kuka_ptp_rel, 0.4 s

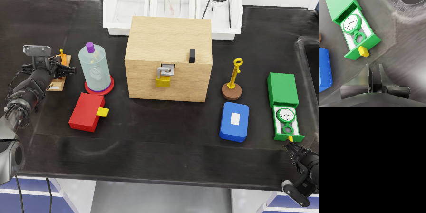R joints -15 107 -43 -45 -18 -106, 418 -364 43, 70 4 -71, -44 -76 -48, 0. L joints 7 154 -122 63 -7 -61, 705 373 49, 92 0 -40, 0 100 0, 0. Camera 17 -17 816, 56 4 -82, 7 -100 0

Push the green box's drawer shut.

R: PTP_REL {A1 -1.60, A2 2.71, A3 0.63, A4 0.31, A5 -5.05, A6 -0.56}
